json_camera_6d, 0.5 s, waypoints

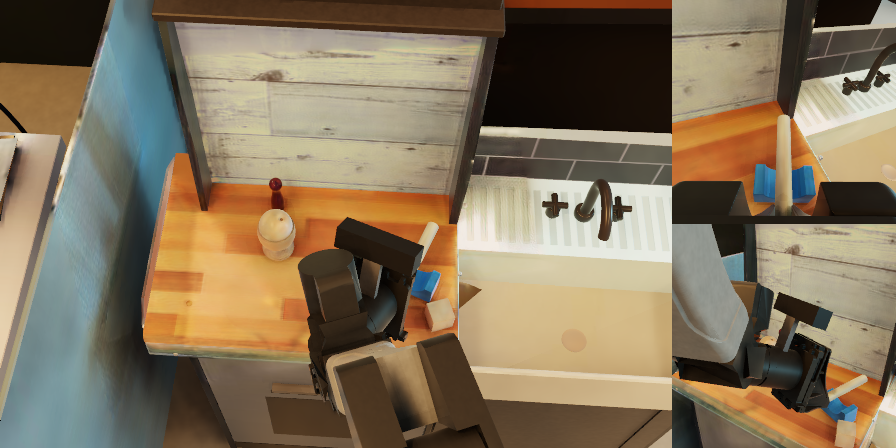R 77 84 1061, 45 -43 78, 88 34 -32, 12. Camera 1017, 0 -48 -88
{"arm": {"position": [0.077, 0.084, 1.061], "rotation": [0.130, -0.833, -0.537, 0.884, 0.342, -0.317], "gripper": 0.012}}

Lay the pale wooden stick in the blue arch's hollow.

{"arm": {"position": [0.076, 0.101, 1.078], "rotation": [0.123, -0.853, -0.508, 0.888, 0.323, -0.327], "gripper": 0.000}}
